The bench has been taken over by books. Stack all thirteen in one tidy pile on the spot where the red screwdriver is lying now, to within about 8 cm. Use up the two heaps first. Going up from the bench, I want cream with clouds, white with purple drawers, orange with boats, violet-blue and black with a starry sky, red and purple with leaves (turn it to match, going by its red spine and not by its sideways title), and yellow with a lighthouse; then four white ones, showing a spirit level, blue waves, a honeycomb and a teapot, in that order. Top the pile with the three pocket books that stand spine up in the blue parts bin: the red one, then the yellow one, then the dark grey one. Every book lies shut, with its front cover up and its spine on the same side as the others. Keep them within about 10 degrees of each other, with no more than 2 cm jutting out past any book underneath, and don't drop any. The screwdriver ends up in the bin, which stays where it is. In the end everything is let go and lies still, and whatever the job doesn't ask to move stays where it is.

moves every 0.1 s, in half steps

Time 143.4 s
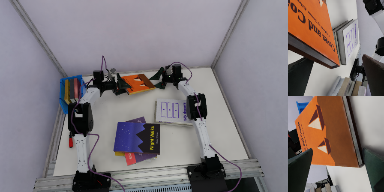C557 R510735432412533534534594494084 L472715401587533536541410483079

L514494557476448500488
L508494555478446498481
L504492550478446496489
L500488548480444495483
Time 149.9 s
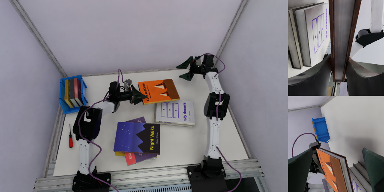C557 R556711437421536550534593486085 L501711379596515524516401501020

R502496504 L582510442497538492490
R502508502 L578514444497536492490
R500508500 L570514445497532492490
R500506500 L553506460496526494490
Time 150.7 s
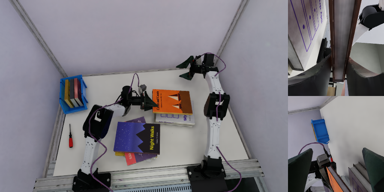C557 R556711437423538551535592484085 L516715367599510502510401498020

L528520478496512500490
L524518480496512500490
L521516484496510500490
L519516485496510500490
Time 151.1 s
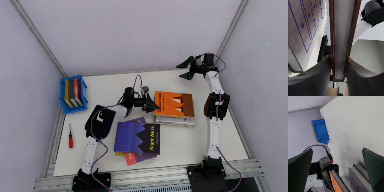C557 R556711437423538551535592484085 L518716364600509498509400497020

L521518485496510500490
L519518487494508500490
L517514489494508500490
L515510493494506502490
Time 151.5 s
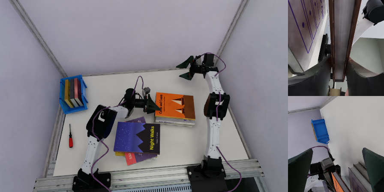C557 R556711437423538551535592484085 L520718362600509496508400497020

L510508497494504502490
L510508499494504502490
L510508499494504502490
L510508497494504502490
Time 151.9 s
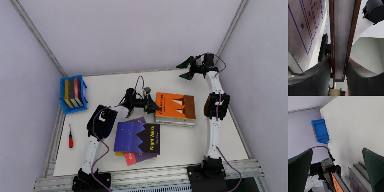C557 R556711437423538551535592485085 L520718363600508495508400497020

L506508496494502502490
L502506496
L500504498
hold
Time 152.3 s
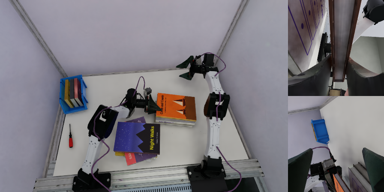C557 R556711437423537551535593485085 L521718362599508494508400498020

L498504502
L498504502
hold
hold
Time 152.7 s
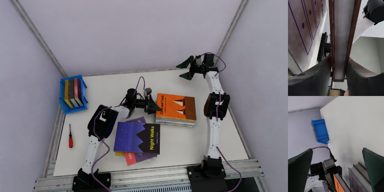C557 R556711437423537551535593485085 L521719362599509494509400499020

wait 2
L498514498
L496526496
L496534496
L496536496
L496534496
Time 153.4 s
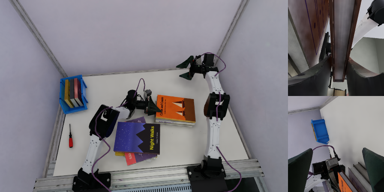C557 R556711437423537551535593485085 L521723362599510494510400501020

L496530496
L496518496506500498490
L496512496
L496510496504500500520
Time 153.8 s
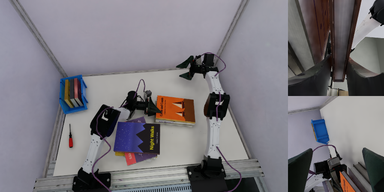C557 R556711437423537551535593485085 L521725362599509494509400500020

L496510496502500500520
L496510496502500500519
L496512496
L496514496
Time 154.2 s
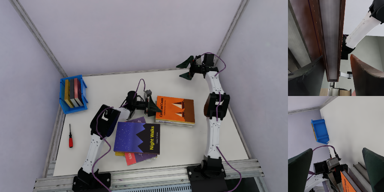C557 R556711437423537551535593485085 L521724362599508493508400497039

L496514496
L496514496
L498514498497498516516
L500510498500498528516
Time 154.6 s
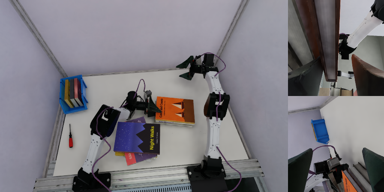C557 R556711437423537551535593485085 L521725361599510493509401496048

L500506500499496540511
L502510500500494548500
L502510500500494554500
L500506500502494556500
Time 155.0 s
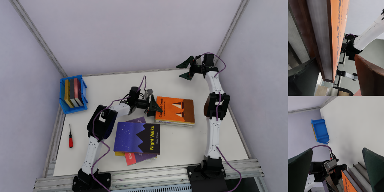C557 R556711437423537551535593485085 L522725361596526493526404495054

L498506500502494558500
L496504498504494558500
L494504496504494560500
L490502493504494560500
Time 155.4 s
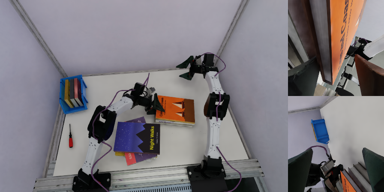C557 R556711437423537551535593485085 L523725362588548495548412493054

L476500492503496546500
L461500489498498532500
L451502488495498520500
L444494492495498514500
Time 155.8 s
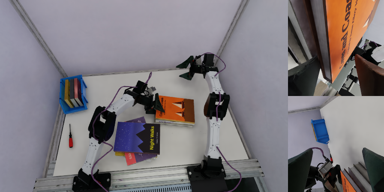C557 R556711437423537551535593485085 L521726362581558496558419490054

L440494494495498512500
L434494493495498512500
L436480493495498510500
L445464490495498510500
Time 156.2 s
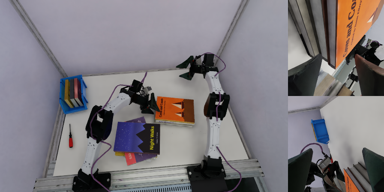C557 R556711437423537551535593485085 L514727364580560496560420492054

L453442487496500506500
L459430483496500506500
L471440484
L481450487
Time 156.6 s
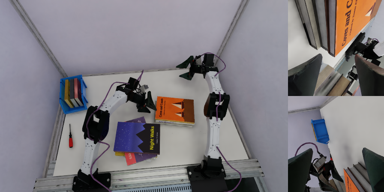C557 R556711437423537551535593485085 L510722364579562496561421492054

L487462487
L489468487
L491468489
L491468491
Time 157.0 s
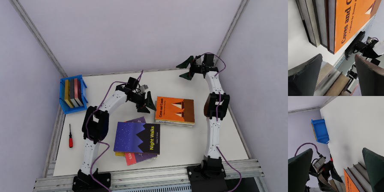C557 R556711437423537551535593485085 L509721363578562495562422493054

L492470493
L494476496
L496488498
L498502498
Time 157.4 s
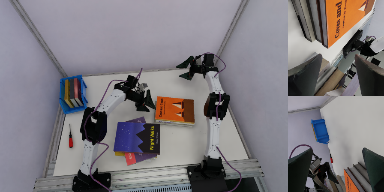C557 R556711437423537551535593485085 L508717362578562496562422492054

L500508498
L500510500
L500510500
L500508500
L500508502
L500508500
L500508500
L500508500
L500508500
R496490472500496502500 L482484497508502499500
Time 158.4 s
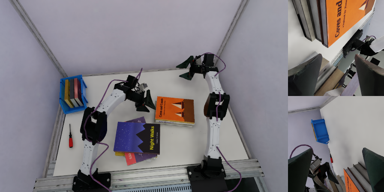C557 R556712437422537551535593485085 L508717362578562496562422493054

R494482443498490502500 L464462495514502497500
R494472443500490502500 L462460493514502495500
R488426441512486499496 L449442482518504495490
R483400435520484499500 L444434472522506496490
